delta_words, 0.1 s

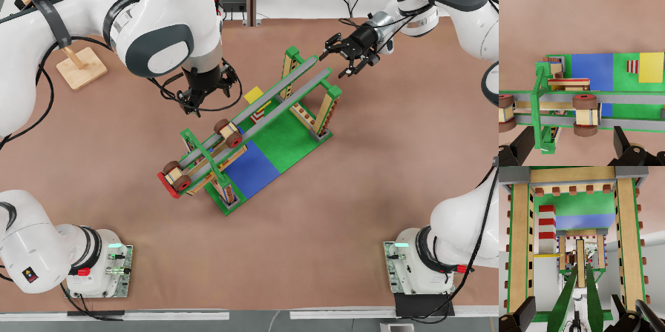R 254 805 647, -76 25 -60, 62 -1 -79, 87. L -100 650 412, 3 100 2, 79 -3 61, 87. Camera 1036, -1 94 35, 100 1 0

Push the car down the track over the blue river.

R right 0 open 1 L left 2 down 2 near 2 tipaway 0 open 1
